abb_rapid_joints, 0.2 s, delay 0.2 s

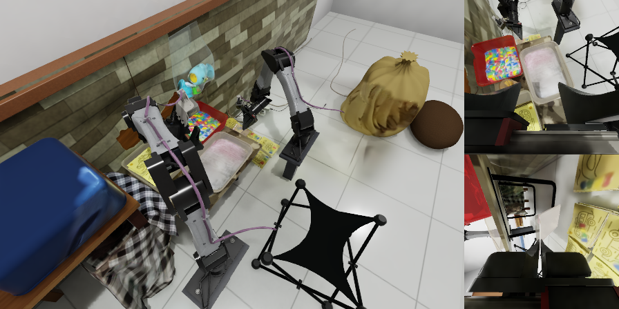R joints -30 143 70 -39 -64 -34, 304 -320 177, 31 86 -40, 2 -43 -90, 2. L joints -23 102 93 -73 58 82, 271 60 463, -27 -80 -53, -95 32 -1, 86. Camera -129 400 1032, 35 -50 -79, -82 -57 -1
T_ROB_R: MoveAbsJ [-30.5,143.3,69.8,-39.3,-64.3,-34.5], vmax, fine, tool0;
T_ROB_R: g_MoveTo 1.8;
T_ROB_L: MoveAbsJ [-22.8,102.0,92.8,-73.3,57.7,81.9], vmax, fine, tool0;
T_ROB_L: g_MoveTo 85.5;

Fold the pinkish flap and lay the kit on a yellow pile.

T_ROB_R: MoveAbsJ [-31.1,145.0,69.8,-38.4,-64.3,-36.0], vmax, fine, tool0;
T_ROB_R: g_MoveTo 0.0;
T_ROB_L: g_MoveTo 86.7;
